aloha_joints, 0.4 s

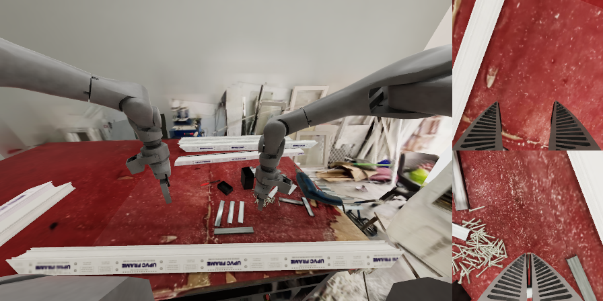R joints 43 -31 -129 -109 -79 60 -1, 291 -134 53, 0 0 -100, -93 38 0, 4. L joints -69 52 148 -118 109 -59 35, 296 290 152, 0 0 -100, 91 41 0, 91. Base. Camera -104 26 595, 87 1 -49, 1 -100 0
[-1.206, 0.904, 2.577, -2.052, 1.910, -1.030, 0.605, 0.76, 0.756, -0.548, -2.254, -1.899, -1.372, 1.043, -0.012, 0.04, 0.000, 0.000, 0.000]

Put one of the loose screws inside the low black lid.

[-1.206, 0.904, 2.577, -2.052, 1.910, -1.030, 0.605, 0.77, 0.732, -0.489, -2.235, -1.771, -1.040, 1.037, 0.229, 0.00, 0.000, 0.000, 0.000]
